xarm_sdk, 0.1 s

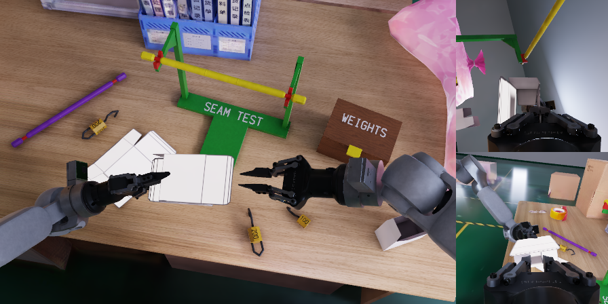R 405 32 282, -1 91 -41, 99 5 10, 18. L 408 188 214, 30 -84 46, -26 39 88, 2. Camera 92 -6 1163, 38 8 -92, 21 -98 0
right.set_servo_cartesian([404.8, 31.7, 282.2, 166.0, -65.3, 105.9])
right.set_gripper_position(150)
left.set_servo_cartesian([408.1, 187.6, 214.0, 62.3, -5.6, 22.6])
left.set_gripper_position(19)

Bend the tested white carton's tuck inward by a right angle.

right.set_servo_cartesian([402.5, 31.6, 281.6, 216.2, -59.7, 50.6])
right.set_gripper_position(147)
left.set_servo_cartesian([408.0, 187.4, 214.2, 62.4, -5.7, 22.6])
left.set_gripper_position(4)
